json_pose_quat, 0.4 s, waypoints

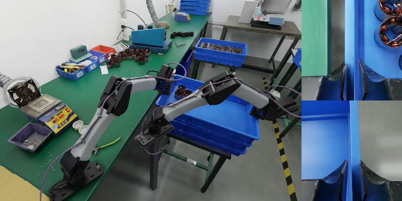R -259 -716 200, 42 -76 -48, -90 -43 -11, 19. L 172 -430 217, 39 -68 -62, -89 -45 -6, 17. Camera -377 124 815, 59 -47 -65, -62 -79 0
{"right": {"position": [-0.259, -0.716, 0.200], "rotation": [0.229, 0.713, -0.483, 0.453], "gripper": 0.019}, "left": {"position": [0.172, -0.430, 0.217], "rotation": [0.206, 0.759, -0.482, 0.386], "gripper": 0.017}}

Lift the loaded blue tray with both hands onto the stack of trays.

{"right": {"position": [-0.257, -0.713, 0.196], "rotation": [0.243, 0.726, -0.476, 0.432], "gripper": 0.000}, "left": {"position": [0.174, -0.444, 0.207], "rotation": [0.258, 0.744, -0.477, 0.392], "gripper": 0.000}}
